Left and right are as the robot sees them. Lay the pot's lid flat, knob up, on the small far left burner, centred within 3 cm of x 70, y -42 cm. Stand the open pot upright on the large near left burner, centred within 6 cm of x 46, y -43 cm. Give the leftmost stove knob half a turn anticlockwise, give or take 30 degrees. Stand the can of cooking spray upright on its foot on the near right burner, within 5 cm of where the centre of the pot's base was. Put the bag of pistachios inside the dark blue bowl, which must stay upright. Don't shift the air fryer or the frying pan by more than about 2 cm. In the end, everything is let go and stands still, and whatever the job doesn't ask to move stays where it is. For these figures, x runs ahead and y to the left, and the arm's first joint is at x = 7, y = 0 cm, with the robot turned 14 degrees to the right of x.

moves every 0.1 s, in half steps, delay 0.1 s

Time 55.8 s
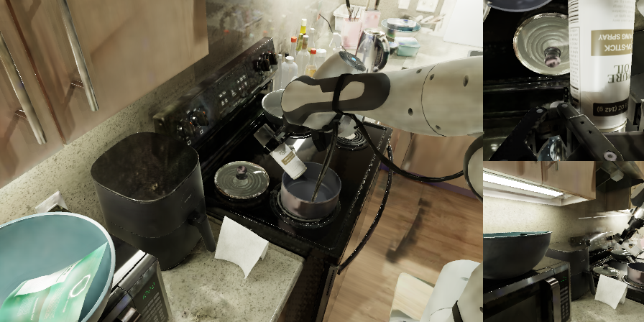C540 R519654453456585527445498417052e587565331

R566476688524508520490
R578482689526508521490
R593494685528510521490
R604502681528512521490
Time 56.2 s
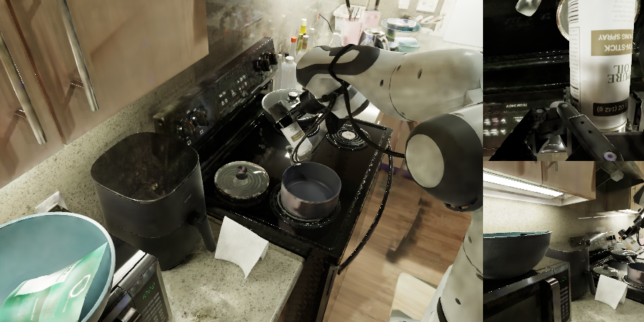C540 R529650477447576537441498419052e577568341

R615514674529514522490
R618520666531516524490
R627530656533518525490
R636536648533520525490
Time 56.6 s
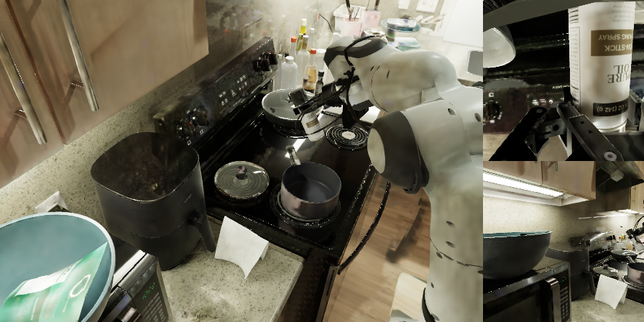C540 R546652500441563550435499424052e571576355

R644542640535522525490
R649546635535524525490
R652548632534524527490
R655548628534526527490
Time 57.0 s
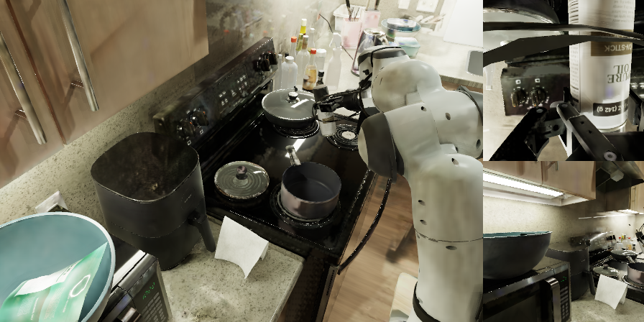C540 R566658517439547564427500431052e574586370

R646556624535526525490
R637562620535528523490
R611572609534528519490
R591580597531528516490
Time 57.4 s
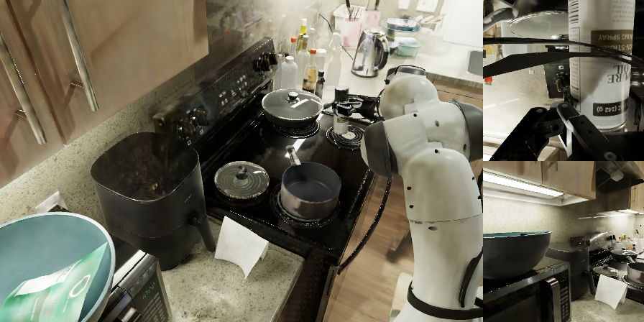C540 R586666532442528577420498440052e582599382

R569582584528524511490
R560580571525522508490
R548564554519518505490
R542550538514514503490
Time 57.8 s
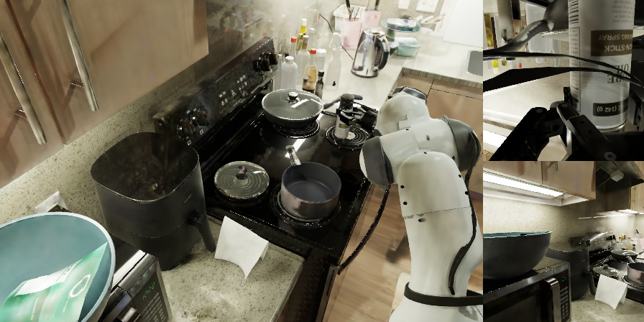C540 R593679542448516584415498448052e586613391

R535524525510510502490
R532506519508510500490
R533494515508510500490
R532494512508510500490
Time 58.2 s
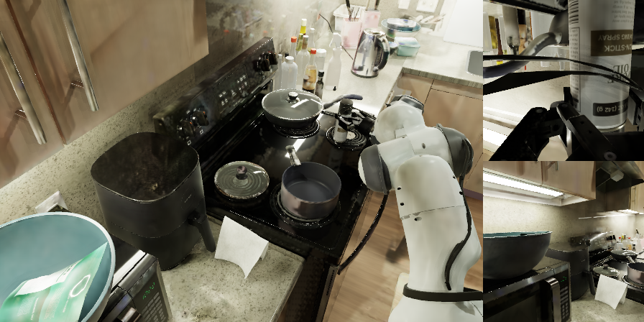C540 R594685544449514585414499449052e588619393

R532496510506510500490
R533500508506510500490
R532504506504508499490
R521504505502506499490
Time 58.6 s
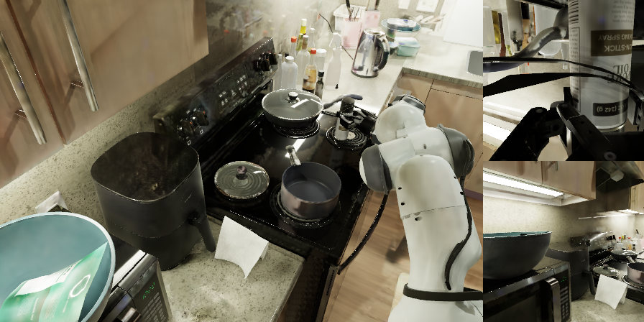C540 R596683545451512586413500451052e588620393

R511504505
hold
R495500503
R496500501
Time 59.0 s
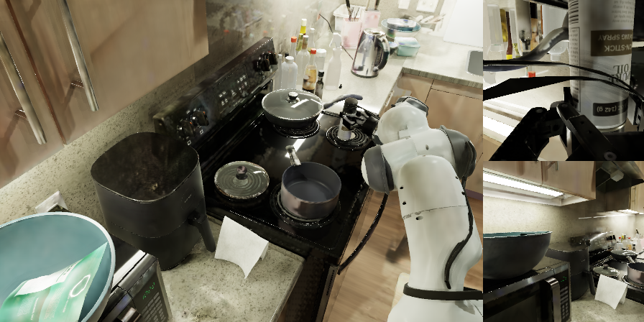C540 R599684546453511588412500452052e590620393

hold
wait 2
R499508498
R499514498
R499518498
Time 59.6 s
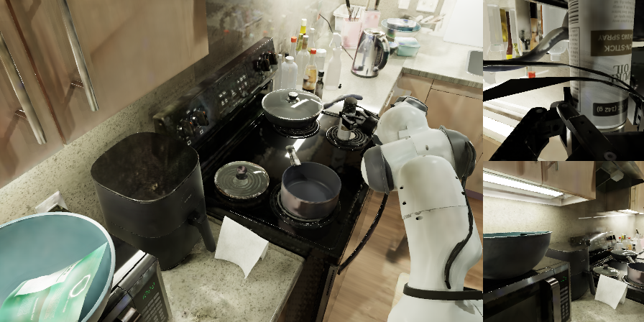C540 R598684546453511588412500453052e590621393

R499520498
R498514500
R498508500
R498508500500500500527
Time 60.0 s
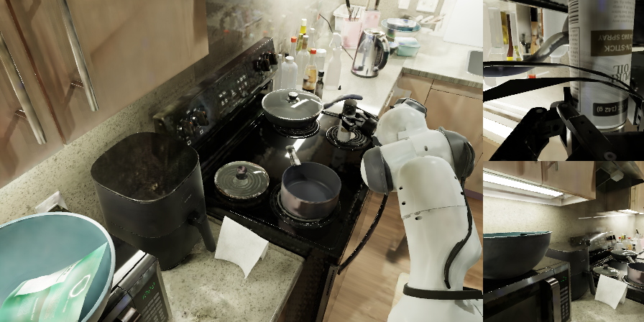C540 R598686546453511588412500453052e590621394

R499508498500500500527
R499508498500500500527
R499508498500500500520
R499508498500498500511
